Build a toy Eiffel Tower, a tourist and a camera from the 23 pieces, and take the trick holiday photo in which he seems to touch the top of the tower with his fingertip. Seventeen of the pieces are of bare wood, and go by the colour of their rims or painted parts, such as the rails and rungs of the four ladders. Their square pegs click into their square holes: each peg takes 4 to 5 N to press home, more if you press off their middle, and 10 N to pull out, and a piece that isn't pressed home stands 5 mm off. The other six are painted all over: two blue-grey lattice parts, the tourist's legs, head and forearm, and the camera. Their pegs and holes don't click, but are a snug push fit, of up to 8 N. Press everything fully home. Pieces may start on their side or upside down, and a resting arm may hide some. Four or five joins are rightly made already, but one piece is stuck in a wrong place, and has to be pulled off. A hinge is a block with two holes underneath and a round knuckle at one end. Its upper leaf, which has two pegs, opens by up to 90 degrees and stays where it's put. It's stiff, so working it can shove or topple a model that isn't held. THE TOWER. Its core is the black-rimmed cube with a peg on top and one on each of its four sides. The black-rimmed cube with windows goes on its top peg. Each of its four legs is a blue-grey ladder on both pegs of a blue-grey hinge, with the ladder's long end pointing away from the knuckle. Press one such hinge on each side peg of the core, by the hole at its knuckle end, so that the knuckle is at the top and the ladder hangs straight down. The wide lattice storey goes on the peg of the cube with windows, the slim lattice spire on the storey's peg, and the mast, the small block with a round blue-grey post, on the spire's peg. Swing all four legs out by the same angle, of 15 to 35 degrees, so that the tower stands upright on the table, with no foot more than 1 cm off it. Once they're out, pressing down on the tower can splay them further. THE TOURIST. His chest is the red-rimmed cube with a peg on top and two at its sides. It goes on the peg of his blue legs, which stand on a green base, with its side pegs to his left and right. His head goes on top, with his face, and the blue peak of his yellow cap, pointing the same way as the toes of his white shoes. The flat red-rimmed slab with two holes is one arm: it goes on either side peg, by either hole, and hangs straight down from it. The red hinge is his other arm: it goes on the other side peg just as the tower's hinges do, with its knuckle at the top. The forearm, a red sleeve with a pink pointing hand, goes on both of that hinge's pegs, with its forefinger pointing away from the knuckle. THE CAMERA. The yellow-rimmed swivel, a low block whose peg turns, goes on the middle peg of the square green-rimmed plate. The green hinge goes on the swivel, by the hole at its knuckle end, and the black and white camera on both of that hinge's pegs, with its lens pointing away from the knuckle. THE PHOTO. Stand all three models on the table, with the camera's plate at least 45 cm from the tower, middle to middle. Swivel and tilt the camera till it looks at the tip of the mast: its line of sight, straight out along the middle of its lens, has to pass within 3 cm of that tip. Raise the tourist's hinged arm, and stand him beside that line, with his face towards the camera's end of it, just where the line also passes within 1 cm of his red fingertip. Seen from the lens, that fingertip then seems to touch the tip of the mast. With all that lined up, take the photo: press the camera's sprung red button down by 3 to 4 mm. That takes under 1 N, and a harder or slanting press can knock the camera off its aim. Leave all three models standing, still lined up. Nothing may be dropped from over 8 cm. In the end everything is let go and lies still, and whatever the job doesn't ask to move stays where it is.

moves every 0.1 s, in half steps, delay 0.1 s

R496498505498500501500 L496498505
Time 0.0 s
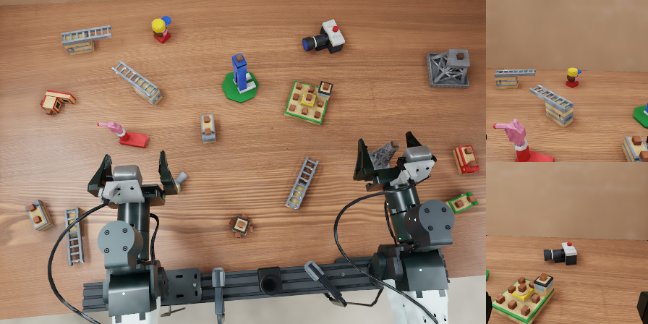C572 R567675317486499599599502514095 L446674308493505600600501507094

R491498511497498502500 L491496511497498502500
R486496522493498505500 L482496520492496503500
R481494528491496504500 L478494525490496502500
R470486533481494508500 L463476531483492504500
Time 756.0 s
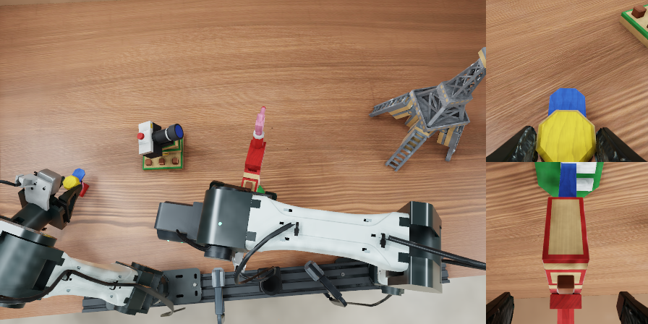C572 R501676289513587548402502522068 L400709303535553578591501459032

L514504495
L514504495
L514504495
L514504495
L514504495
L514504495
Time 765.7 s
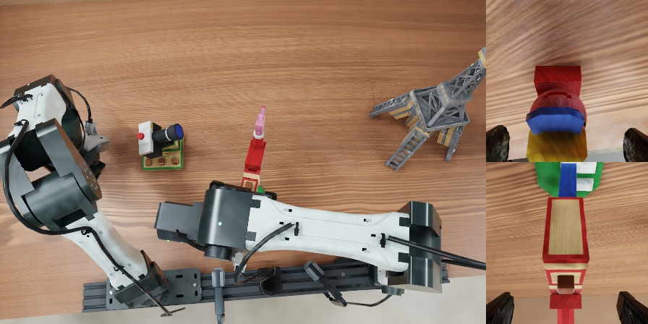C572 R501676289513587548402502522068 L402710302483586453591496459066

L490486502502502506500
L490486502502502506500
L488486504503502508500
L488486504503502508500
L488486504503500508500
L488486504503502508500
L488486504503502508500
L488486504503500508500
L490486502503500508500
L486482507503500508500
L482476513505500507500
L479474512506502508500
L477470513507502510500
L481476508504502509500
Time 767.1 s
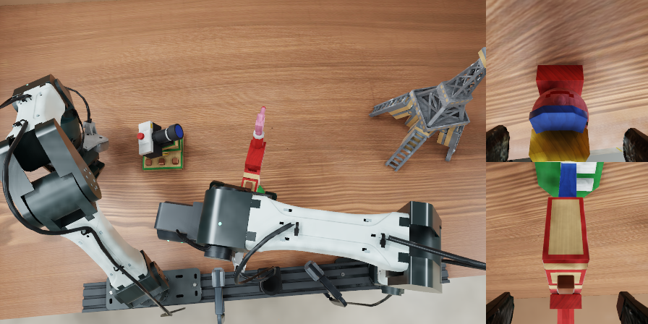C572 R501676289513587548402502522068 L402710302483587453591496459066

L486482507503502508500
L487482506503502508500
L487482506503502508500
L486482505503502508500
L486482507503502508500
L487482506503502508500
L486482505503502508500
L487482506503502508500
L487482506503502508500
L486482505503500508500
L486482505503500508500
L487482506503502508500
L487482506503502508500
L486482507503502508500
L487482506503502508500
L489486505503500508500
L491488504502500506500
L487486506503500508500
L486482507504500509500
L487484506504500509500
L487486506503500508500
L489486505503500508500
L487486506503500508500
L487484506503500508500
L487484506503500508500
L487484506503500508500
L487486506503500508500
L487486506503500508500
L488486508503500508500
L490486507503500508500
L490486507503500508500
L490486507503500508500
L490486507503500508500
L490486507503500508500
L490486507503500508460
L490486507503500508460
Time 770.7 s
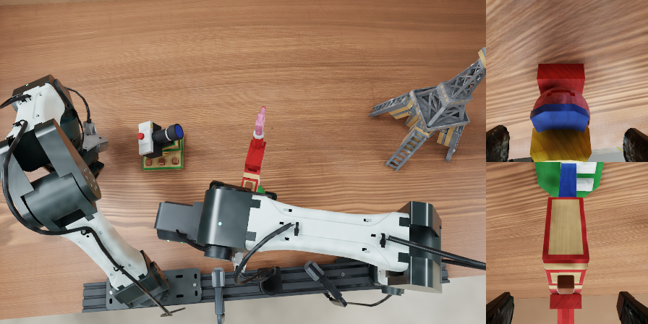C572 R501676289513587548402502522068 L402710302482586453591496459044

L490486507505500507474
L495490506503500505485
L495490506503500505486
L496490505505500504486
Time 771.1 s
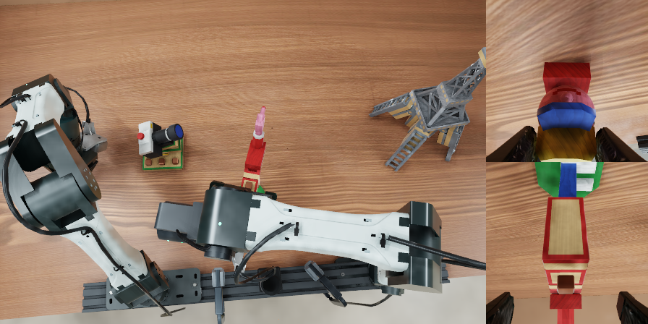C572 R501676289513587548402502522068 L401709302481586453591498458033

L496490505
L497490507
L496490505
L496490505
L497490507
L497490507
L496490505
L497490507
L496490505
L496490505
L497490507
L497490507
L496490505
R507484514501502504500 L497478502501500502490
R518468529500504507500 L497464499
R527450542502506513500 L510444508506496501490
R531432549504508519500 L523430516513494501490
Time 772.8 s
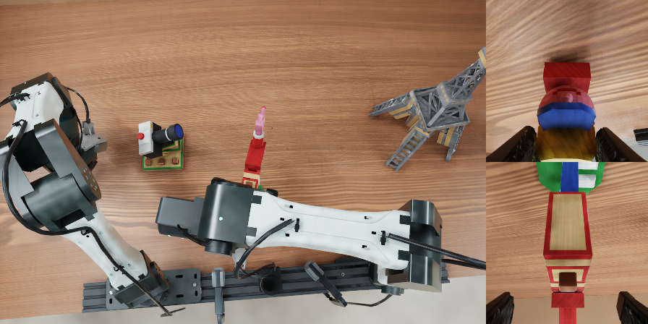C572 R503675292514587547403503525068 L402706300482585450591495459033

R540422548503510525500 L536438514521486505490
R547422547504512527500 L548456510525480507490
R545434540503512522500 L553476502521478505490
R553446534502514520500 L560484492519472504490
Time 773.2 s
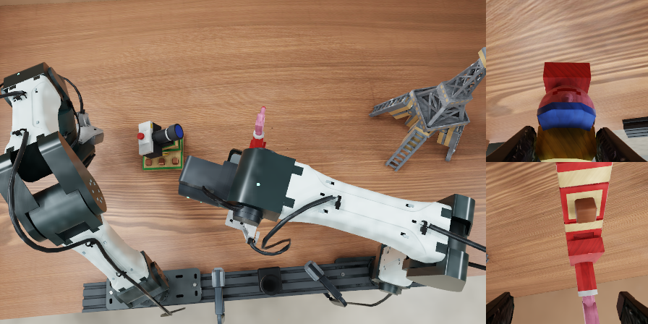C572 R510665301508587548406491533068 L406697302480588457593504465033

R560456531501518519500 L562486491521468502490
R565462528499518516500 L558484496521470502490
R574468522499522516500 L563480496523466501490
R579476516500526517500 L569482494523464501490
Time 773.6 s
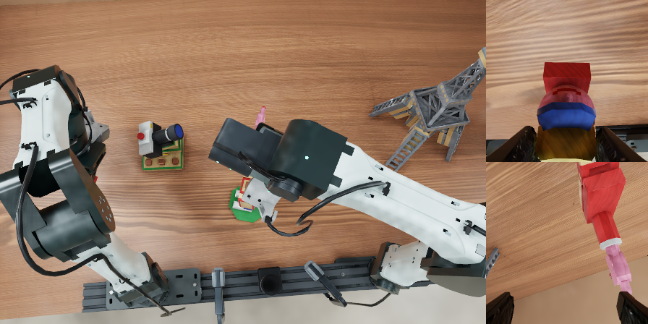C572 R519659307507587549412482543068 L413694301482591463597510478033

R567482509500522514500 L562484491519468499490
R571494497499526516500 L566482490519466496490
R576508486496530515500 L570482488519462496490
R566512486496528512500 L564486490517466496490
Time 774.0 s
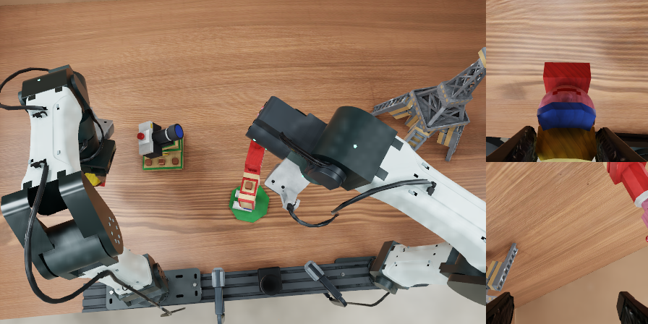C572 R532658308508588548420478555068 L421690300485594471599514494033

R558520475496528512500 L563486493517466493490
R558534465494528512500 L564486490514466493490
R559542459494530512500 L565486489514466493490
R552546452494530512500 L568484489515464490490
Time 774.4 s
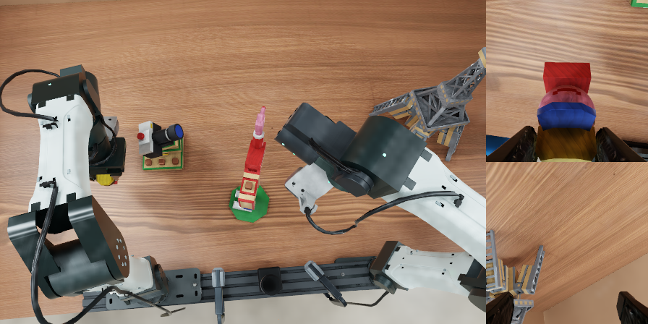C572 R542662303512589544428476566068 L429687300488597478599514509033

R542552449494528512500 L567484488514462488490
R537554448492526510500 L567486488512464489490
R523558445494524509500 L574482488513460486490
R509562440496520508500 L583478486513456484490
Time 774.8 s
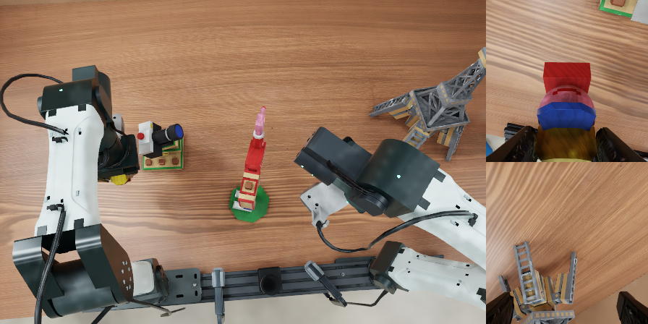C572 R549670296515590540438477575068 L438683299494599484596510526033

R503548454497516507500 L564484487510464486490
R499538464498516508500 L569480491510460483490
R497534468498514508500 L578476493509456482490
R497526475500510507500 L564480494507466483490
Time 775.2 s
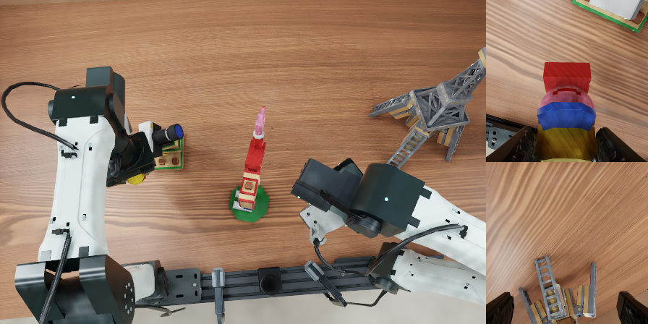C572 R550678289517591538441479578068 L448679298501600491590503542033

R499516484500508507500 L569474494508462480490
R499506491500506507500 L576468494507458478490
R498504494499504506500 L593460494505454472490
R498504494 L597456496506448469490
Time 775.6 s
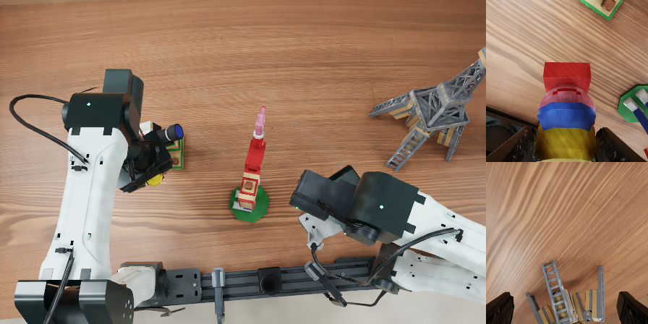C572 R550679288517591537444478580068 L458676297509599495582496557033

R498504494 L599454495502448467490
R498504494 L598454490496446466490
R498504494 L571464494496460473490
R499504496 L572464492492460474490
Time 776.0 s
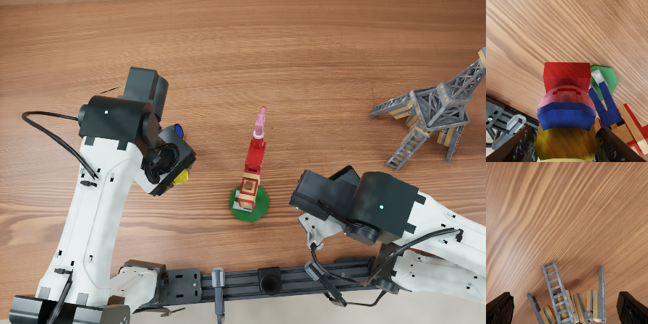C572 R550679287517591537445478580068 L471670296522598499566486574033

R499504496 L579462491489460471490
L565466492492470474490
L570466493486468473490
L581462495485466471490
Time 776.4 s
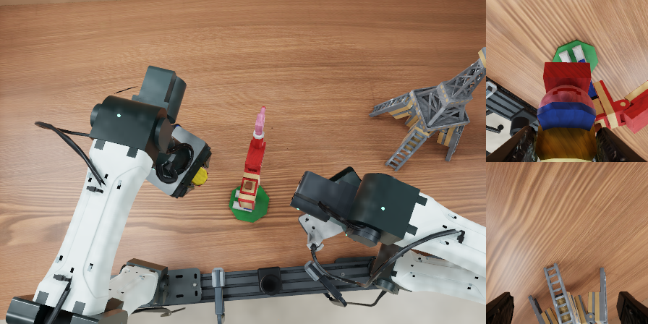C572 R550679287516592537445478581068 L479667295530595499552485584033

L596456492478462469490
L597458489473460468490
L573470493476468473490
L565474492476472475490
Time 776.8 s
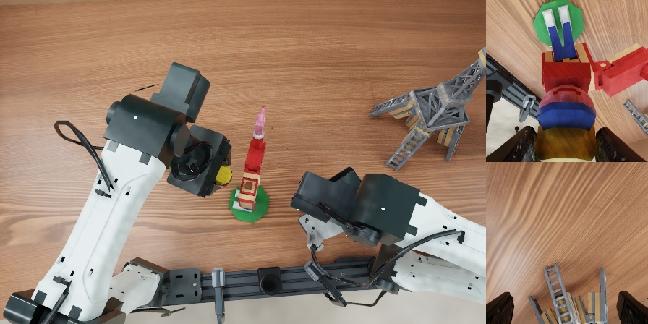C572 R550680287516592537445477580068 L492662294541591498536486592033

L562474491475476478490
L563472493476478480490
L547478494481484484490
L531496496486488487490
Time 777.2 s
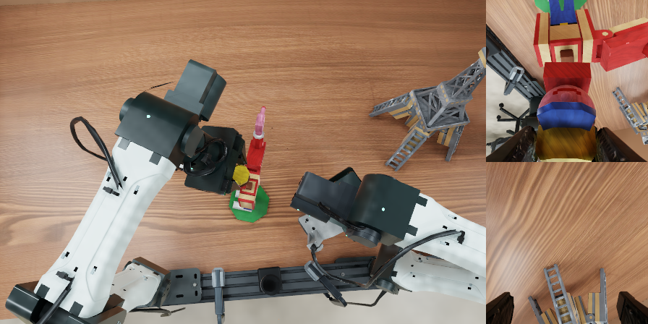C572 R550680287516592537445477580068 L498659293548588495525493597033

L522508497492492488490
L518518495492496491490
L513522486491498494490
L511516485493500493490
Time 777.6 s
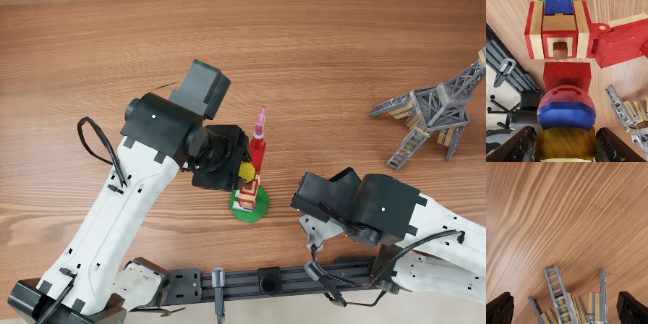C572 R550680287516592537445477580068 L500661294549587496520493598033

L511514485494500495490
L511514485495502493490
L510516486495502493490
L508512487494502495490
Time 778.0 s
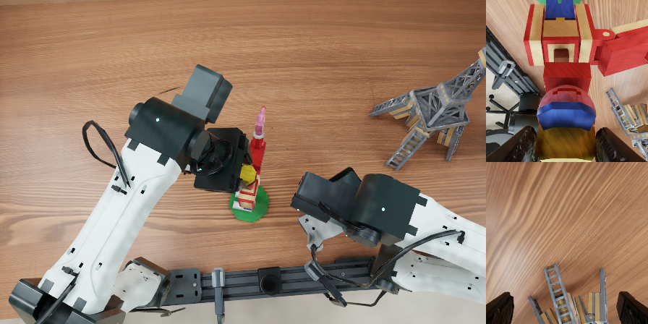C572 R550680287516592537445477580068 L500664294549587496520494598033

L508506487494502495490
L509502489495502493490
L509502489495502493490
L509502489495502493490
L509500489495502493490
L509500489495502493490
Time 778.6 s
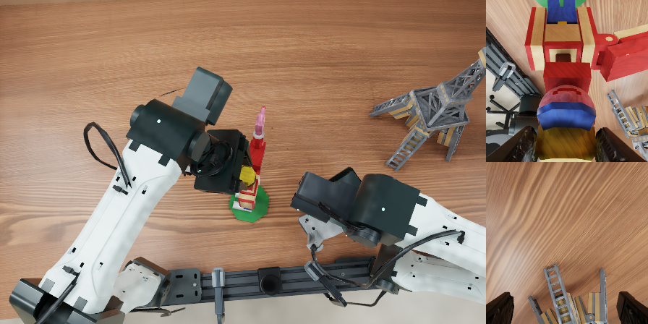C572 R550680287516592537445477580068 L500664294550587495520494598033

L508500490497502495490
L508500490
L508500490
L508500490
L506500491
L507500493
L507500493
L507500493
L507500493
L507500493
L506500491
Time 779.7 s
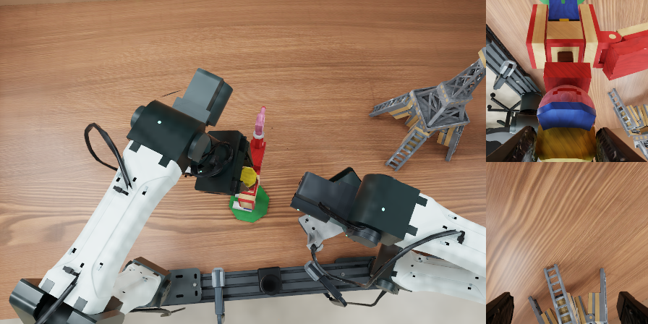C572 R550680287516592537445477580068 L501665293551586494520495598033

L504498495
L502498496
hold
hold
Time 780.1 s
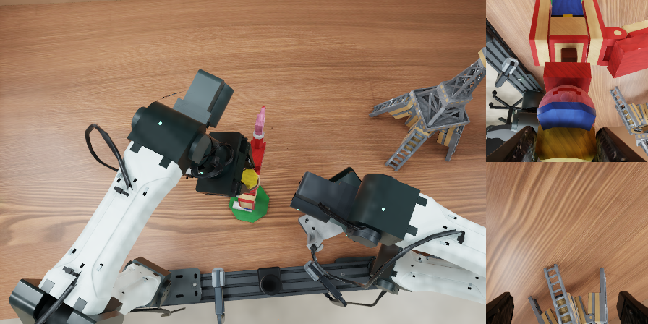C572 R550680287516592537445477580068 L501665292551586494520495598033

L500504500
L501508502498502501490
L501510504497502502490
L501512504495502503490
L502516506493502505490
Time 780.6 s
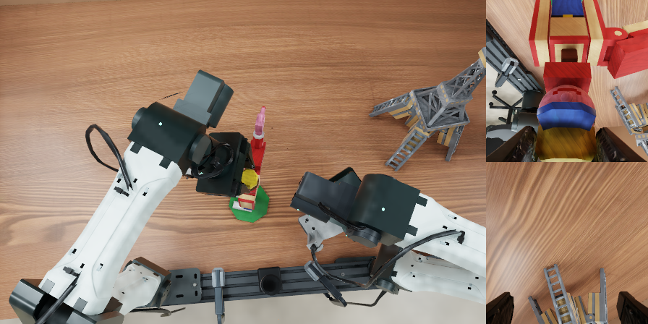C572 R550680287516592537445477580068 L501665292551586493520495598033

L502518506493502505490
L502518506493502505490
L502516506493502505490
L502518506493502505490
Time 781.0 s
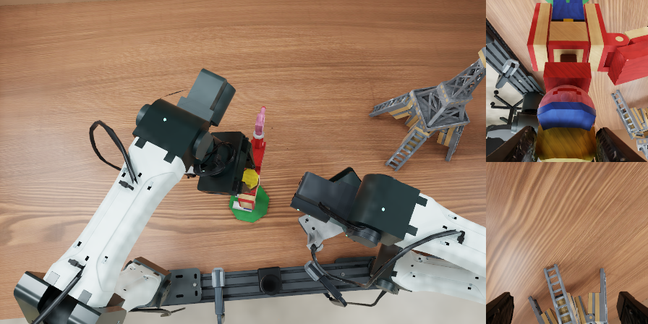C572 R550680287516592537445477580068 L501667293550586491520498598033

L502518506493502505490
L501512504
L499506503499504503490
L499504503
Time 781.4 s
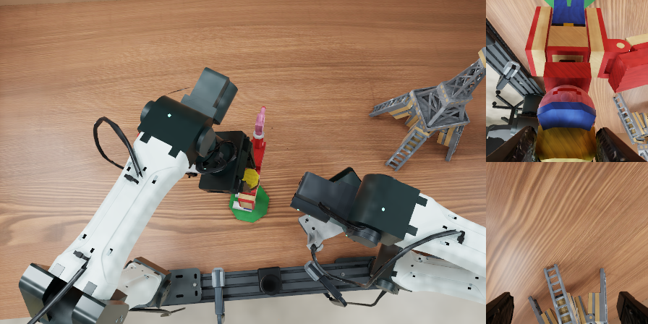C572 R550680287516592537445477580068 L501668293549586490520500598033

L499504503
L498504501
L498504501
L499504503
L499504503
L498504501
L499504503
L499504503
L498504501
hold
L499504503
L499504503
L492516503498500504490
L486530505497498507490
L481542504495498511490
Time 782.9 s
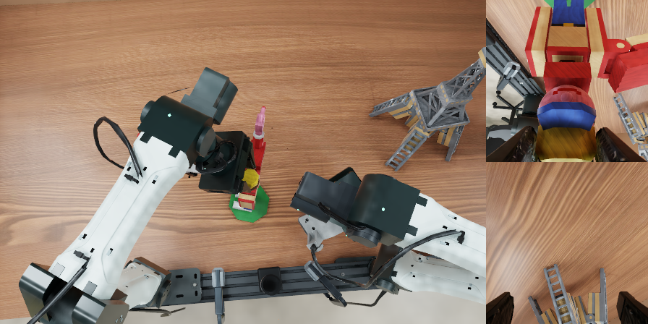C572 R550680287516592537445477580068 L501669293549586489521500598032

L478544503496500515490
L472544502495500518490
L470548502493498522490
L470548502493498522490
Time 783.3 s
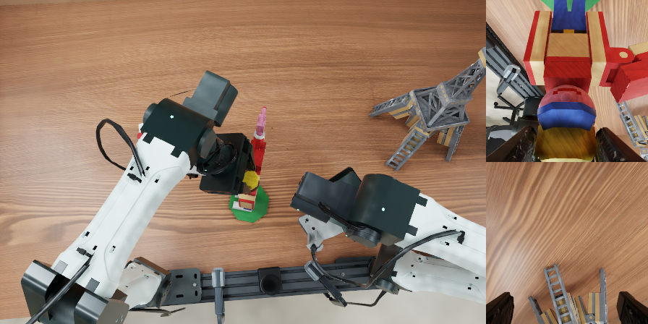C572 R550680287516592537445477580068 L501670293550586489521500598032

L470548502493498522490
L478532500495498513490
L488514501498500504490
L494506502498500501490
L498498501501500497490
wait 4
L498500501499500498538
L498500501500500500538
L498500501500500500523
hold
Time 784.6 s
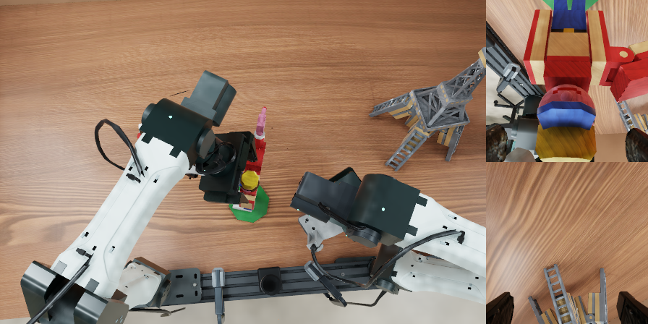C572 R550680287516592537445477580068 L501670293550586489521500598069

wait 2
R491490504502504506500 L491490501
R482480505504508512500 L486480500498500504500
R474474508503514518500 L477460506
R467466513503520522500 L475442520
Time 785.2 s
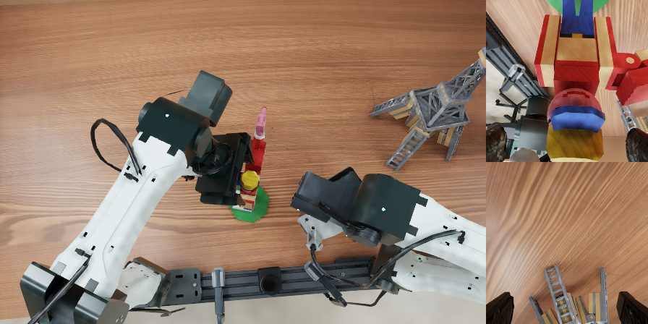C572 R549679287514592537448475582068 L499668292549586486520504598069

R465462512504526527500 L468450549506492498500
R463460513503530529500 L466466570509484499500
R469464512502526528500 L471480567507484500500
R469466512502526528505 L470486565504482499500
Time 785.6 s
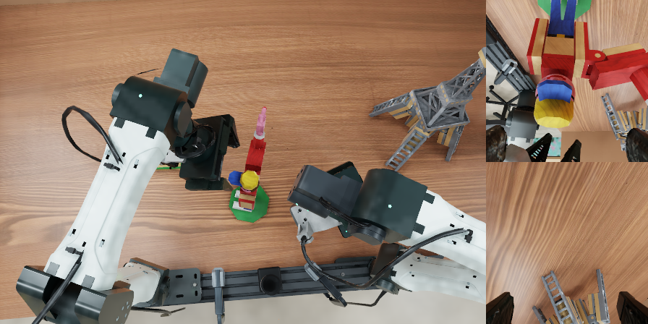C572 R544674288507592538460468586068 L493662300551586493512501599069

R467464513501528529505 L465488573503478501500
R467464513501528526500 L466492570501476502500
R463458513500530532500 L467494572501476502500
R461454515501534536500 L465494576501474502500
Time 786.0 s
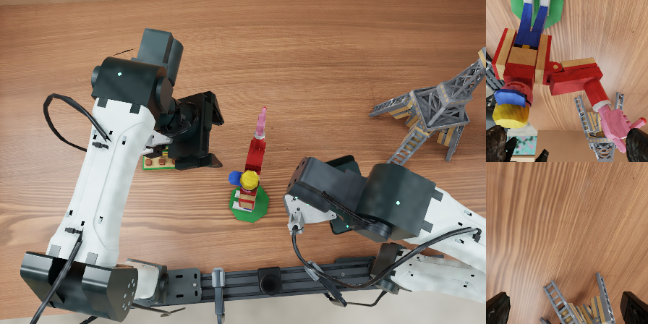C572 R539669289500592539474463589073 L487661310551586500500500600069

R457448515498536540506 L467494572501474502500
R455448516498538540506 L472496561500476500500
R453448516497538541506 L484496540498484501500
R454448515495538542500 L494496526499490503500
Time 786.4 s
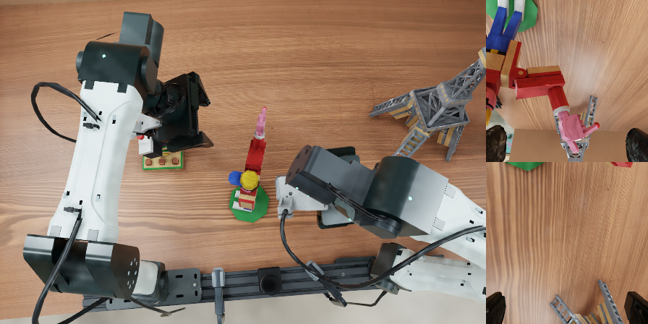C572 R532662291488591540496459591080 L482660319551586506489499599069

R454446515492538542500 L500496517499494503500
R455446516492538542500 L499498513499494503500
R454446515492538542505 L499498513
R454446515491536543505 L499498513
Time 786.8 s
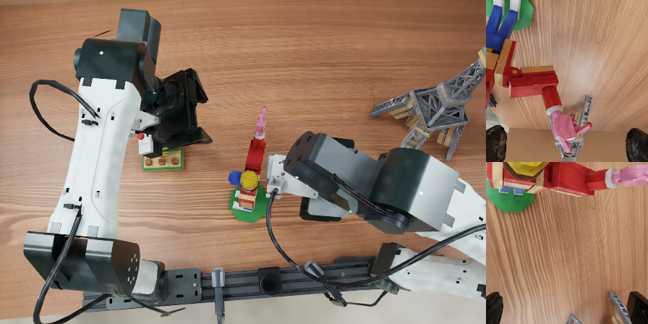C572 R525655293477588541519463591084 L482660319551586507488499599069

R455444516491536543506 L499498513
R454444515488534542500 L499498513
R455444516486534544500 L499498513
R455444516486534544500 L499498513
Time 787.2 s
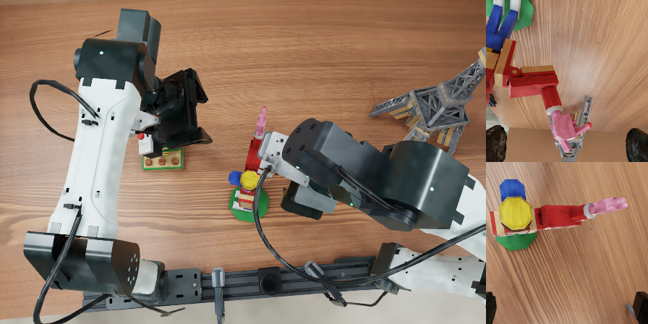C572 R518647294465584542539472588090 L482660319551586507488499599069

R455444516485534545505 L498500511
R459448514484532540505 L498502508
R470460513487524531500 L498502504
R475464513489520527500
